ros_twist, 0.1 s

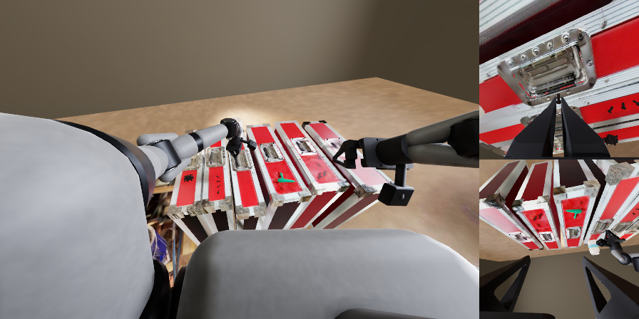R 326 -256 280, 57 3 -82, 1 100 5, 89. L 591 81 44, -1 0 -100, -97 23 1, 8. Base. Camera 67 60 549, 70 0 -71, -1 -100 0

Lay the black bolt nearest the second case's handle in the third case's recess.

right_twist: {linear: {x: 0.000, y: 0.000, z: 0.000}, angular: {x: 0.00, y: 0.00, z: 0.00}}
right_gripper: {position: 0.089}
left_twist: {linear: {x: 0.054, y: -0.123, z: -0.008}, angular: {x: -0.05, y: 0.01, z: 0.21}}
left_gripper: {position: 0.000}
cmd_vel: {linear: {x: 0.000, y: 0.000}, angular: {z: 0.00}}
